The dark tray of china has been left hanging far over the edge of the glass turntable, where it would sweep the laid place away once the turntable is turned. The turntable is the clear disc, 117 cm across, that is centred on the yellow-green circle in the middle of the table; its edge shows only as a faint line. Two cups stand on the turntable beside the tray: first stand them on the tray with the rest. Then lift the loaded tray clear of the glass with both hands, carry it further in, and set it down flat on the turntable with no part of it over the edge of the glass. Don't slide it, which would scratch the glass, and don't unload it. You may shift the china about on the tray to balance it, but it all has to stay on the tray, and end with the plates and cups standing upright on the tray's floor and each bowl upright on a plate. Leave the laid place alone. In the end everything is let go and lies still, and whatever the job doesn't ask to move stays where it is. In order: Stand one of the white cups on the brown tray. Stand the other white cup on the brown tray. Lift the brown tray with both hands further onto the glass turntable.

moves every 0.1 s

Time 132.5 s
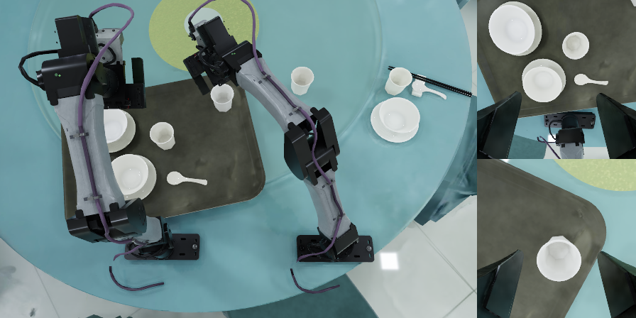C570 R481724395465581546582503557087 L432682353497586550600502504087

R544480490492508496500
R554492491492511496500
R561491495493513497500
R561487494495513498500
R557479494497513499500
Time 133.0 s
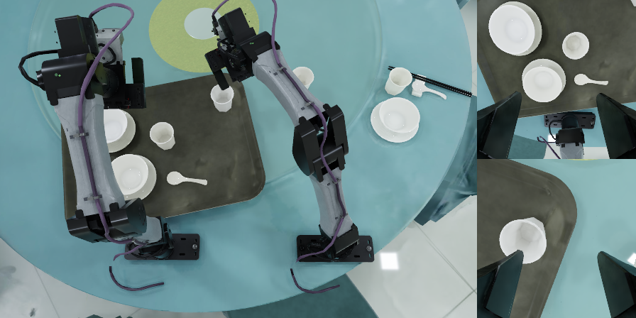C570 R498725395474587542588503548087 L432682353497586550600502504087

R554476493499512500500
R554476493499513500500
R554479493498513500500
R554481494498513500500
R554483492497513500500
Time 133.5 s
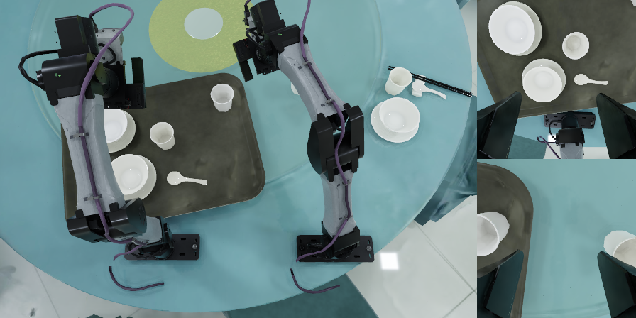C570 R514723398480588544593503536087 L432682353497586550600502504087

R554483490497513499500
R553481490497513499500
R552481489497513500500
R538481488498509500500
R535481488499509500500
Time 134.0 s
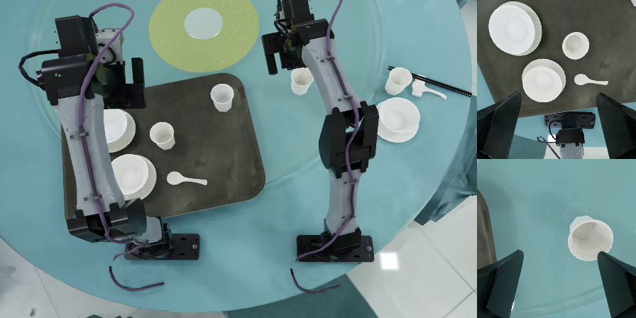C570 R533723400488590543598503522087 L432682353497586550600502504087

R532481488499508500500
R532481489499508500500
R529485489499507500500
R524489490500506500500
R517492490500505500500
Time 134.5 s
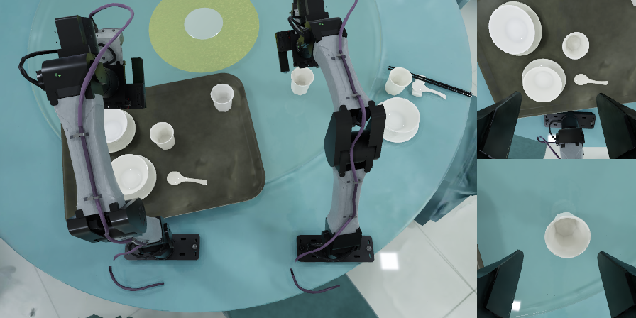C570 R541724400491590542599503515087 L432682353497586550600502504087

R512492490500504500500
R510490493502503500500
R509489495503503500500
R509492495503503500500
R509490496503503500500
